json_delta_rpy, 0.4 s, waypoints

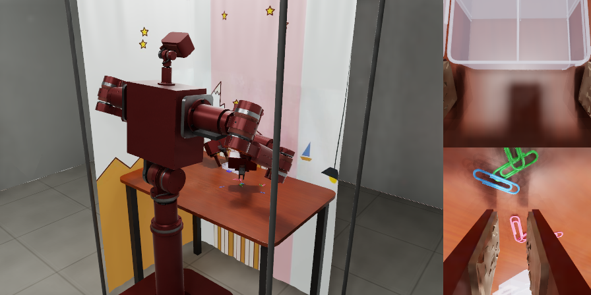R 438 -55 40, 25 24 -94, -57 82 7, 14. L 559 160 21, -2 -53 -85, -100 9 -3, 64. Camera -1024 -1142 861, 72 60 -34, 64 -77 0

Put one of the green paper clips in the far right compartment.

{"right": {"position": {"x": -21.2, "y": -17.2, "z": -7.7}, "rotation": {"roll": -4.7, "pitch": 0.1, "yaw": 16.6}, "grip": 0.19}, "left": {"position": {"x": -0.4, "y": -0.6, "z": -0.8}, "rotation": {"roll": -0.1, "pitch": 0.3, "yaw": 0.2}, "grip": 0.69}}
